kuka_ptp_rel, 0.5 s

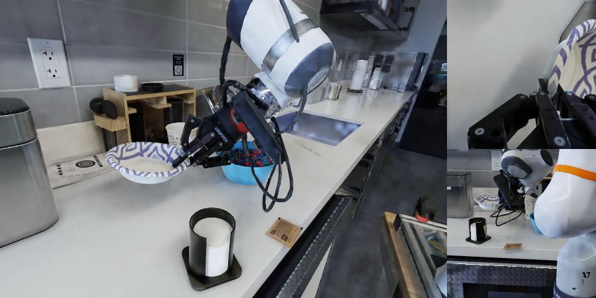R joints 29 3 -15 -136 111 162 -38, 578 143 100, 61 45 -65, 52 40 76, 12. Camera 337 483 311, 37 -84 -39, -90 -42 6

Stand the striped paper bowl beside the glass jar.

PTP_REL {A1 -0.11, A2 -0.04, A3 0.19, A4 0.01, A5 -0.03, A6 0.10, A7 0.07}
GRIP(12.7)
